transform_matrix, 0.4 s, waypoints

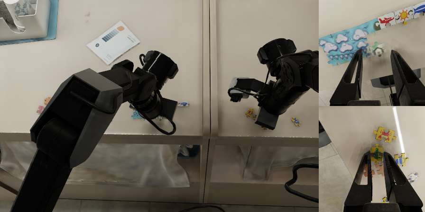R 410 -155 16, 6 18 -98, 95 -32 -1, 14. L 409 93 21, 19 -6 -98, -26 -96 1, 33. Camera 18 -7 862, 44 11 -89, 7 -99 -8
right matrix: 0.316 0.947 0.055 0.410 0.930 -0.321 0.180 -0.155 0.189 -0.006 -0.982 0.016; gripper: 0.014
left matrix: 0.945 -0.265 0.193 0.409 -0.258 -0.964 -0.063 0.093 0.203 0.009 -0.979 0.021; gripper: 0.033

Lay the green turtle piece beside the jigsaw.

right matrix: 0.313 0.948 0.064 0.412 0.928 -0.319 0.192 -0.155 0.202 -0.001 -0.979 0.024; gripper: 0.009
left matrix: 0.943 -0.262 0.207 0.403 -0.254 -0.965 -0.065 0.093 0.216 0.009 -0.976 0.033; gripper: 0.034
